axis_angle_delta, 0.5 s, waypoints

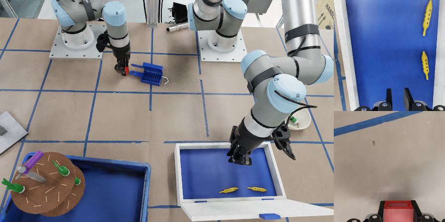R 202 -124 20, 0 0 -100, -97 26 0, 39. L 662 265 146, 16 -9 -98, 99 -4 16, 20. Camera 878 10 813, -50 6 -86, 2 100 6

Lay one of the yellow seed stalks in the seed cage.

right position: 0.0 0.0 0.0; gripper: 0.0
left position: 7.1 10.8 -1.6; rotation: 0.80 -0.11 0.59 6.0; gripper: 2.0
